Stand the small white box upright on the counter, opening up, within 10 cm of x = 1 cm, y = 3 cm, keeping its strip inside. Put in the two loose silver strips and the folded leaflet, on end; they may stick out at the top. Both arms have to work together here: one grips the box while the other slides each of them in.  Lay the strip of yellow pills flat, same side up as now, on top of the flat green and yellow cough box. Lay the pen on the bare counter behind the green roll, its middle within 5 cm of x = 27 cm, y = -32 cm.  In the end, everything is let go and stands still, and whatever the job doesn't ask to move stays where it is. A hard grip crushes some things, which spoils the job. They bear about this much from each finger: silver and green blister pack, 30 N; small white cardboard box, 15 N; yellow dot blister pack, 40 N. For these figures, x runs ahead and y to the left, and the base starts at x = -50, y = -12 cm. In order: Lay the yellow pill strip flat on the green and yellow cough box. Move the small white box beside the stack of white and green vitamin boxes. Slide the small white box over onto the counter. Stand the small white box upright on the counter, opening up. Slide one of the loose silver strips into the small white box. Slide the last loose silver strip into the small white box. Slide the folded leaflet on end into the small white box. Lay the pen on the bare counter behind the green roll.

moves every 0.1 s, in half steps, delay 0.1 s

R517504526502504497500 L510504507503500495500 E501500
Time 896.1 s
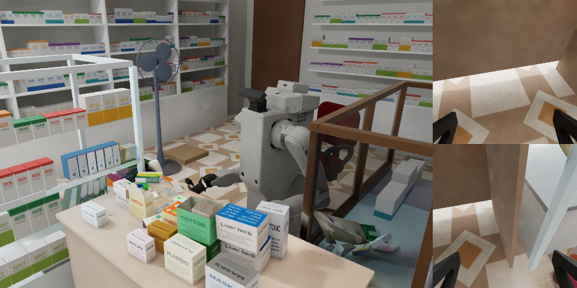C520 R446748680423538448444500583089e580736766 L513748581423537447443498582089e641736676 E500542

R534510550504508491500 L520508516506502492500
R540512558505508489500 L523506516506502492500
R545518559506508487500e546466538 L527510518504502491500
R546514560506508487500e544464542 L527510518505502489500e532488495
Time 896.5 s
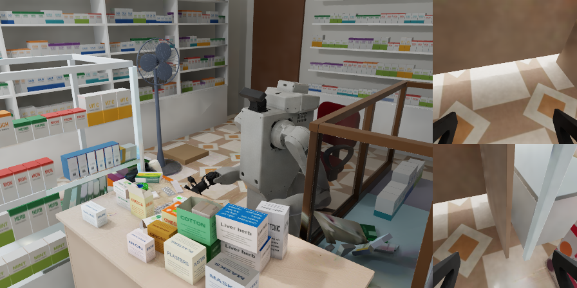C520 R451750689423543453448501586089e587732770 L517749583426543449443498582089e644735677 E500542

R540512558507508490500 L524508518504502491500e532488492
R541514561507508490500 L525508517504502491500
R545514562506508487500 L524510521507502490500
R543514558506508487500 L523508520507502490500
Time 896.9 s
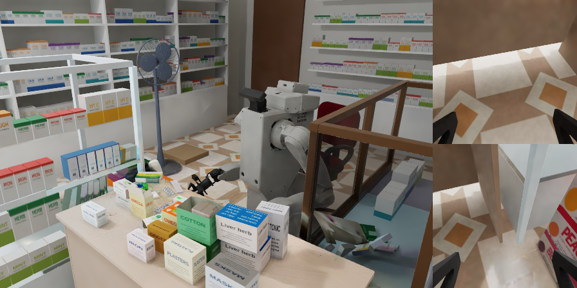C520 R457751700423548458452501588089e594727775 L522751585429549450443500582089e648733677 E500542

R545514559505508489500e544456532 L523508520506502492500
R542512555505508489500e540456534 L522508517506502492500
R540512556507508490500 L522510517506502492500
R527508535504504493500 L514506512503502495500
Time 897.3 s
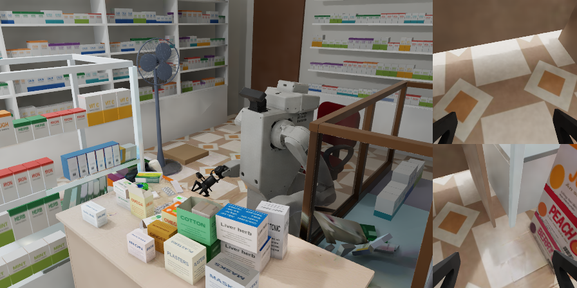C520 R465753712425555465458501591089e603719779 L526753589432556453443500582089e650731679 E500542

R523508527503504495500 L512504511503502495500
R521506526503504495500 L509504511
R521504526502504494500 L509502511502502497500e519492489
R520506523502504494500 L510504509e521494487
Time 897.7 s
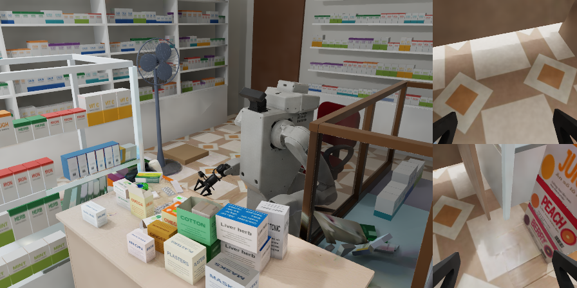C520 R468754717425558467460500592089e606715782 L528754590434559454443500582089e652730679 E500542

R517506518502504494500e509482516 L509502508501502496500
R514504514e506484516 L506502509
R514504514 L504500508502502497500
R513504516502500497500 L504502508
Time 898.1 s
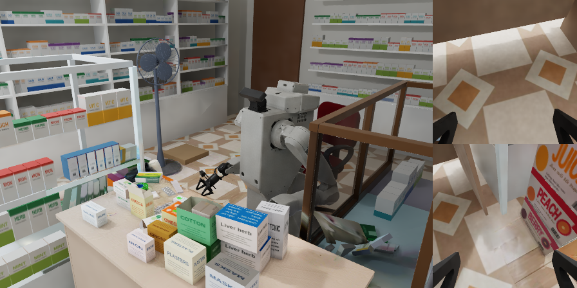C520 R470754720426560470462500593089e608713783 L530754591435561454443501582089e654730678 E500542

R513504513502502497500 L504500508
R509502508 L503500507
R508502503 L501500506
R506502502 Le509498490
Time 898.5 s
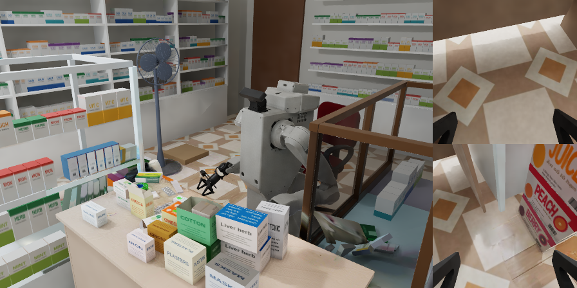C520 R471755722426561470463500593089e609711784 L531754591436562455443501582089e655729678 E500542

R504500501 Le508498488
R504500501
R504500501
R504502501
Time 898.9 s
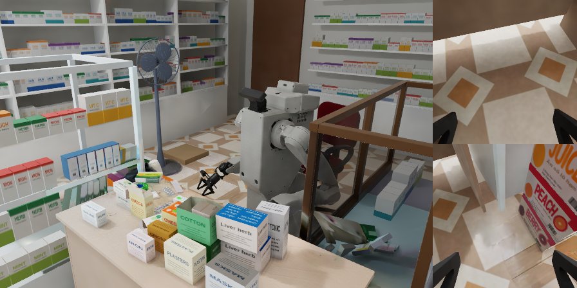C520 R472755722427561470462500593089e610710784 L530754592435562455444501583089e655729677 E500542

R504502501
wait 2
R502488501e500486500 L500486500e498486499
R502472501e500472500 L502472501e500472500
R500458500e500460500 L502460501e498462499
R501454498e500456500 L500456500e498456499
R500454500e498450499 L501456498e498452499
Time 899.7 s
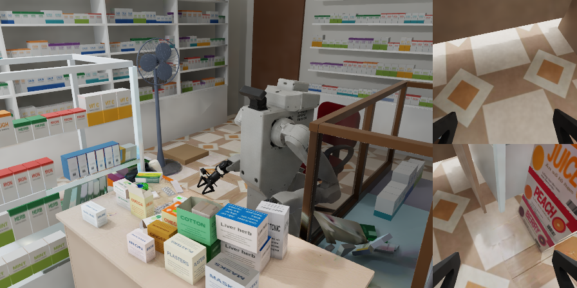C520 R472750722426561470462500593089e610706784 L530749592435561455444501583089e656725677 E500542

R500454500e498452499 L501454498e498452499
R500454500e498452499 L501454498e498452499
R500456500e498452499 L501454498e498454499
R500454500e500452500 L501454498e498454499
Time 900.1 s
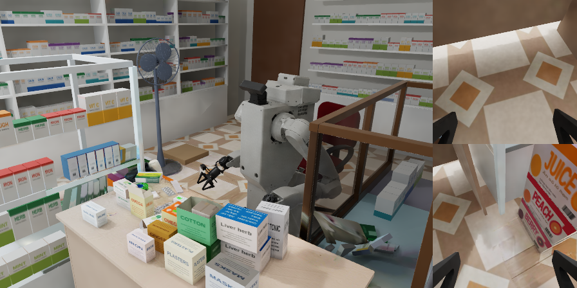C520 R472743722426561470462500593089e610700784 L530743592435561455444501583089e656718677 E500542

R500454500e498454499 L501456498e498454499
R500454500e500454500 L501456498e498454499
R500454500e498454499 L501454498e498454499
R500452500e498452499 L500454500e498454499
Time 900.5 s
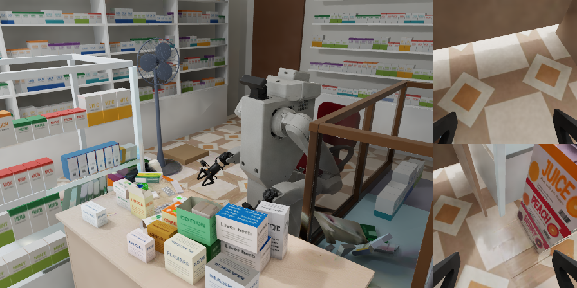C520 R472736722427561470462500593089e610692784 L530735592435561455444501583089e656711677 E500542

R500454500e498452499 L500454500e498452499
R500452500e498452499 L501454498e498452499
R500454500e500452500 L501454498e498454499
R500454500e498454499 L500454500e498454499
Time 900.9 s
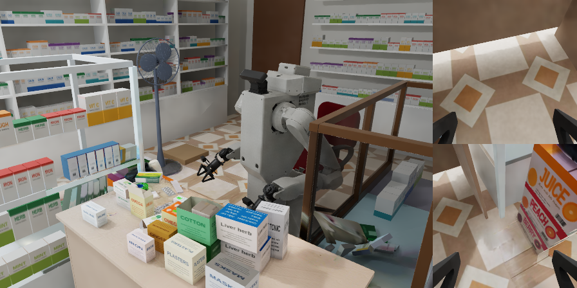C520 R472730722427561470462500593089e610686784 L530729592435561455444501583089e656704677 E500542

R500454500e500454500 L500454500e498454499
R500452500e498452499 L500452500e498454499
R500452500e498452499 L500452500e498452499
R500452500e498452499 L501452498e498452499
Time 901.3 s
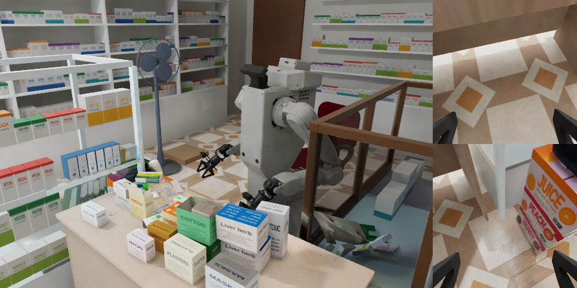C520 R472723722427561470462500593089e610679784 L530722592435561455444501583089e656698677 E500542

R500454500e500452500 L501452498e498454499
R500454500e498454499 L500454500e498454499
R500454500e500454500 L500454500e498454499
R500454500e498452499 L500454500e498454499
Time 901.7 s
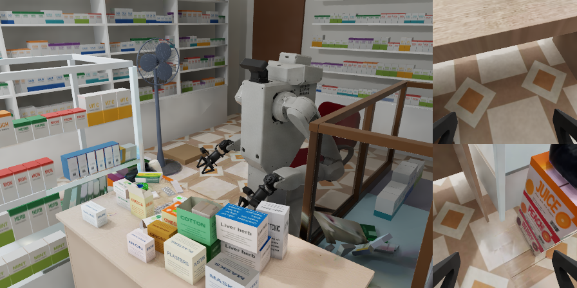C520 R472716722427561470462500593089e610672784 L530715592435561455444501583089e656690677 E500542

R500452500e498452499 L501452498e498452499
R500452500e500452500 L501452498e498452499
R500452500e498452499 L500454500e498454499
R500452500e500454500 L500454500e498454499
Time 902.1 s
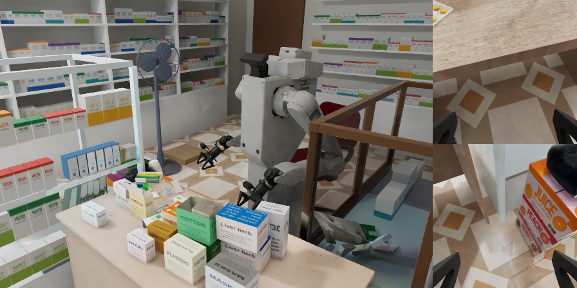C520 R472708722427561470462500593089e610664784 L530708592435561455444501583089e656683677 E500542

R500454500e500454500 L501454498e498454499
R500454500e498452499 L500452500e498454499
R500454500e500452500 L500452500e498452499
R500454500e498452499 L500452500e498452499
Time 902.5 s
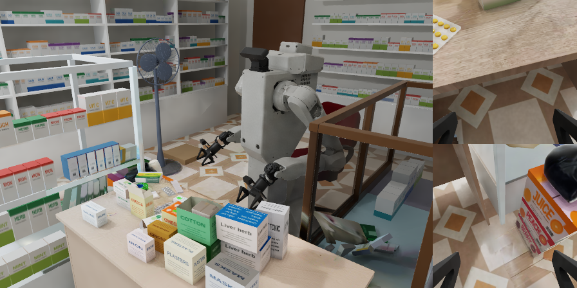C520 R472702722427561470462500593089e610658784 L530701592435561455444501583089e656677677 E500542

R500454500e500452500 L501454498e498454499
R500454500e498454499 L501454498e498454499
R500452500e498454499 L500454500e498454499
R500452500e500452500 L500452500e498454499
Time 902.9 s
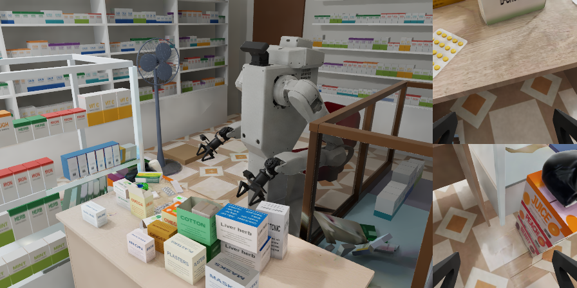C520 R472695722427561470462500593089e610651784 L530694592435561455444501583089e656669677 E500542

R500454500e498452499 L500452500e498452499
R500454500e498452499 L500452500e498452499
R500454500e500452500 L500452500e498454499
R500454500e498454499 L501454498e498454499
